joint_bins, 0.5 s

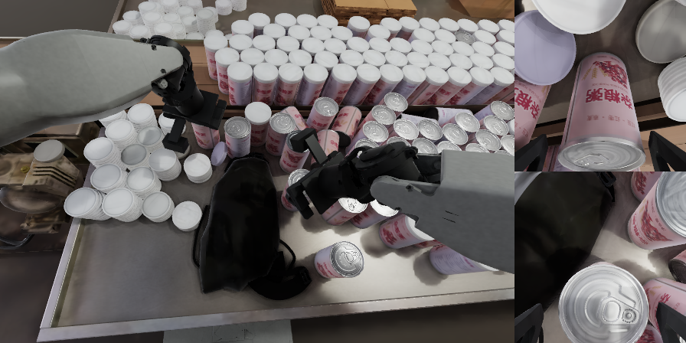R joints -35 -66 70 118 -79 -44 -24, 445 -202 109, 34 26 -90, 57 -82 -2, 89. L joints 60 31 -86 -85 -68 -42 49, 635 19 106, 30 -12 -95, 36 93 0, 81. Camera 259 -60 550, 45 -9 -89, -8 -100 6

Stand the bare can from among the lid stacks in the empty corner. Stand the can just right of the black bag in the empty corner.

124 130 137 123 131 136 128 253 136 127 111 133 129 138 117 227
